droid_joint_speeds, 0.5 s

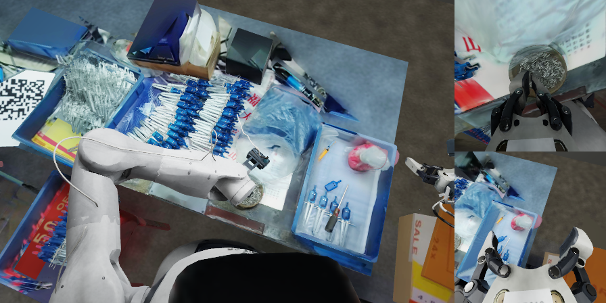R joints -104 -28 126 -114 -20 -3 66, 461 -447 267, 81 14 -58, 17 -99 0, 126. L joints 9 -69 22 -104 -14 45 -38, 354 23 28, 22 -14 -97, -54 -84 0, 2. Camera 121 35 1001, 34 6 -94, 18 -98 0

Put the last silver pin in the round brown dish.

[0.00, 0.00, 0.00, 0.00, 0.00, 0.00, 0.00, 0.00, 0.05, -0.09, -0.01, 0.04, -0.01, 0.06, 0.02, 1.00]
